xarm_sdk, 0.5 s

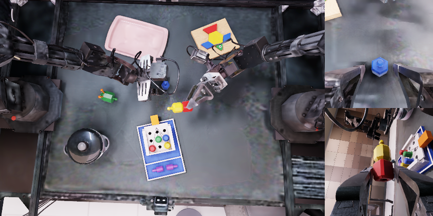R -2 -69 126, -64 77 -2, 18 12 -98, 31. L 89 5 19, -1 -70 -71, -100 0 1, 49. Camera -104 4 708, 15 1 -99, 4 -100 0
right.set_servo_cartesian([-1.8, -69.1, 125.8, -91.2, -12.4, 39.8])
right.set_gripper_position(386)
left.set_servo_cartesian([89.5, 4.7, 19.5, 179.3, -44.5, -89.8])
left.set_gripper_position(609)

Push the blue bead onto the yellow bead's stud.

right.set_servo_cartesian([0.8, -119.5, 119.5, -93.0, -10.2, 35.5])
right.set_gripper_position(257)
left.set_servo_cartesian([87.3, 4.3, 20.4, 179.4, -44.9, -90.1])
left.set_gripper_position(253)
